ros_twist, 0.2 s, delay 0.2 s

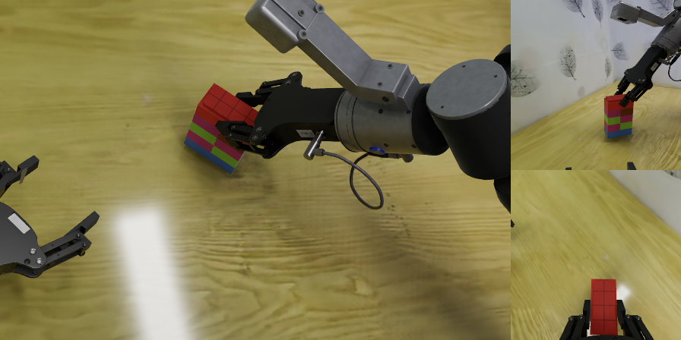R 449 49 110, 36 52 -77, 82 -58 -1, 31. L 368 226 93, 68 -70 -20, -72 -69 -1, 70. Camera 152 199 713, 35 -24 -90, -8 -97 23

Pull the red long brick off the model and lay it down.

right_twist: {linear: {x: 0.022, y: 0.044, z: -0.042}, angular: {x: -0.01, y: -0.02, z: -0.43}}
right_gripper: {position: 0.000}
left_twist: {linear: {x: 0.080, y: -0.111, z: -0.019}, angular: {x: -0.06, y: 0.00, z: -0.05}}
left_gripper: {position: 0.070}
